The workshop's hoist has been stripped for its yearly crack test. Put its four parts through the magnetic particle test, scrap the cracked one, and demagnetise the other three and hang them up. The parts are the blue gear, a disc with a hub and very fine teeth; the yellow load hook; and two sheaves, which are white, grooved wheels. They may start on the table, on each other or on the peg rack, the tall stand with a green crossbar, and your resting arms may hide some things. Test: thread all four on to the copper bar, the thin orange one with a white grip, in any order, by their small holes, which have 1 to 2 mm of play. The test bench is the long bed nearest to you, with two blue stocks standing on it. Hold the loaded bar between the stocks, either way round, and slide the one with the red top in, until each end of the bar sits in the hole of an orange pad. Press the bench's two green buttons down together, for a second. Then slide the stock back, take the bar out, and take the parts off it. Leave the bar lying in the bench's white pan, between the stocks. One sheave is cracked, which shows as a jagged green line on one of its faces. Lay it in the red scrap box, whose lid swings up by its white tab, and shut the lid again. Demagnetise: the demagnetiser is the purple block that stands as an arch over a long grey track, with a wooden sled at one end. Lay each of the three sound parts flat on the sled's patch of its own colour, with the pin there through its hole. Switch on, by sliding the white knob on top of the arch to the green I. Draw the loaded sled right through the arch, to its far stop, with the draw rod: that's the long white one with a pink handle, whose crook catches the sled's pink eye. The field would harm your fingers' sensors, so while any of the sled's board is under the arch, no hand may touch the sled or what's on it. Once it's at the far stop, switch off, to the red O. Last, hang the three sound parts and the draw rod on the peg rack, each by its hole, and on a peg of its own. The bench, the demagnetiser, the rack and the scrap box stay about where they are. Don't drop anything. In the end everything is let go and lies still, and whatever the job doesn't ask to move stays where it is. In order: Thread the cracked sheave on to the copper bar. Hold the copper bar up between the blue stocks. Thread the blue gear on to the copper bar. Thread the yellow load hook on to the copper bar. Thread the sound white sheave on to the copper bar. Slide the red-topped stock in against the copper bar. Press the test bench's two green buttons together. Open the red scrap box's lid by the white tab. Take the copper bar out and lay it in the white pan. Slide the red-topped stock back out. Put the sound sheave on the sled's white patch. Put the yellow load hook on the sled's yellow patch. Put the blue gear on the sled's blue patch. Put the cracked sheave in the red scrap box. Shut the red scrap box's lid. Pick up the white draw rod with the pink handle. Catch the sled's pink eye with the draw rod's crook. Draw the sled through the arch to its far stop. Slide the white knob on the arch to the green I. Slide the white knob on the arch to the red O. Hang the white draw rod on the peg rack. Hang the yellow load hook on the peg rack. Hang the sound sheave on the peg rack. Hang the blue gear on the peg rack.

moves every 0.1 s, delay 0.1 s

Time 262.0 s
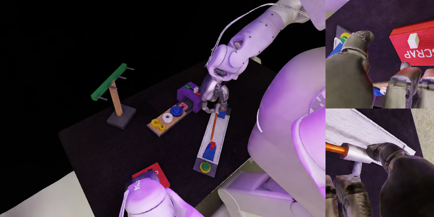C548 R558641371549585479572447455014e618550414 L502642292524597501429517568060e555566217

R500508500
R500509499
R500513500
R500514500e492498494
R499513499e491497493
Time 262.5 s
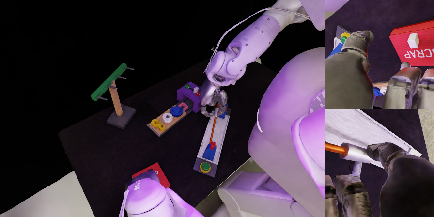C548 R558648371549585479572447455014e615550412 L502642292524597501429517568060e555566217

R499513499
R500513500
R500512500
R500511500
R500510500
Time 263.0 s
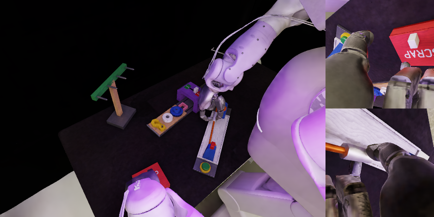C548 R558654371549585479572447455014e612551410 L502642292524597501429517568060e555566217

R500509500
R500508499
R499507499
R499506500
R500505500
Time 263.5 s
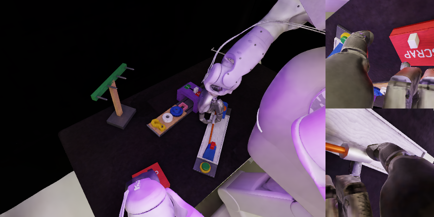C548 R558658371549585479572447455014e611555410 L502642292524597501429517568060e555566217

R500505500
R500505500
R499505500
R499504500
R500504500
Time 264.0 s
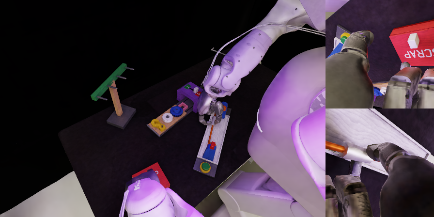C548 R558661371549585479572447455014e611556410 L502642292524597501429517568060e555566217

R500504500
R499504500
R499504500
R500503500
R500503500
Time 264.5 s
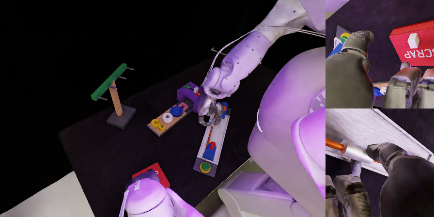C548 R558663371549585479572447455014e610558409 L502642292524597501429517568060e555566217

R500504500
R499504500
R499504500
R500503500e503507502
Re503505503
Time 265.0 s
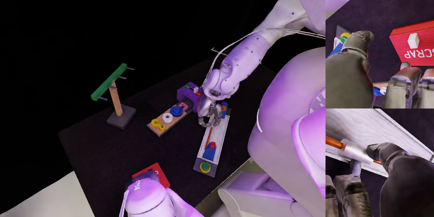C548 R558664371549585479572447455014e610559409 L502642292524597501429517568060e555566217

hold
hold
hold
R500500501500500500515
R500500501500500500515
R500500500500500500510
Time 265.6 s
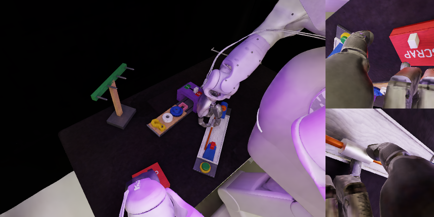C548 R558664371549585479572447455023e610560410 L502642292524597501429517568060e555566217

hold
hold
hold
hold
R500482500
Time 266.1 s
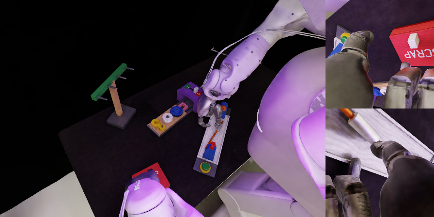C548 R558664371549585479572447455023e611558410 L502642292524597501429517568060e555566217

R500463500
R499457501
R500457501
R500457501
R500457501e508463495
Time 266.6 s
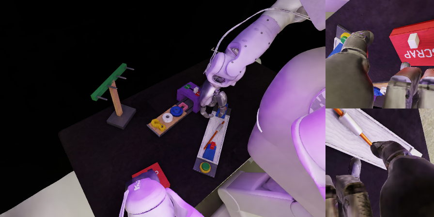C548 R558642371549585479572447455024e615547411 L502642292524597501429517568060e555566217

R500476500e503475494
R499494500
R500500500
R501500500
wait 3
R497502514499507501500e506501504
R492508555496525503500e521505515
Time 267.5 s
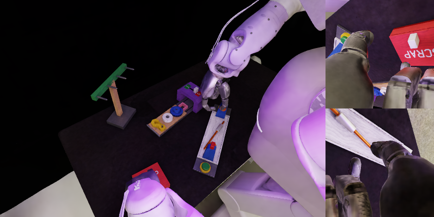C548 R557636372548585478571447453024e618540412 L502642292524597501429517568060e555566217

R495515605494545505500e538510524
R512520640496556507500e550514527
R536522651499556508500e554515523
R553520631502548507500e547514516
R544512582503530504500e531509508
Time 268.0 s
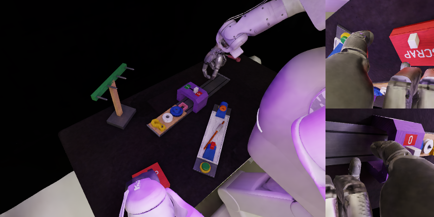C548 R568647443496586450509450414024e638545422 L502642292524597501429517568060e555566217

R518504529501511501500e512504503
R502501504
hold
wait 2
R503504509501503501500e501503501
R512514533505512502500e502509502
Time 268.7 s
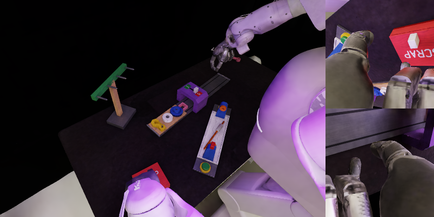C548 R573648452489587452500452413024e645549424 L502642292524597501429517568060e555566217

R527525562511523502500e502517503
R545529583517529502500e504523503
R562526592521531501500e505526503
R573518590524530499500e506526502
R574508578524525498500e506524501
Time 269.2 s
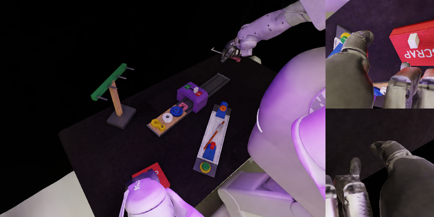C548 R595660491471595489459478412024e646558425 L502642292524597501429517568060e555566217

R564500558520518498500e505519500
R540496533512511498500e503511500
R514498511504504499500e501504500
R502500502
hold
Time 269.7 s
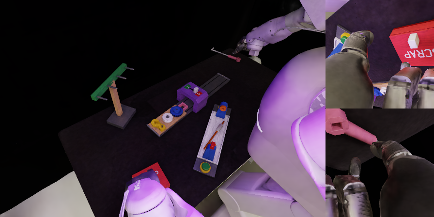C548 R617660513475595519439499421024e648565426 L502642292524597501429517568060e555566217

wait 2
R501506499501500500508
R502512498501501500508
R502513498
R501509499
R501509499500501499492
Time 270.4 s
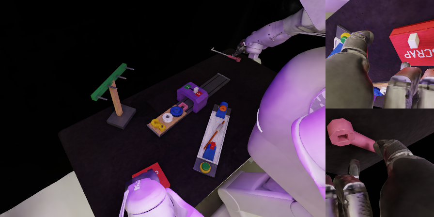C548 R618665512475595520438500422031e648569425 L502642292524597501429517568060e555566217

R501512499500501499492
R501509499
R500506499
R500507500
R500506500500500500495
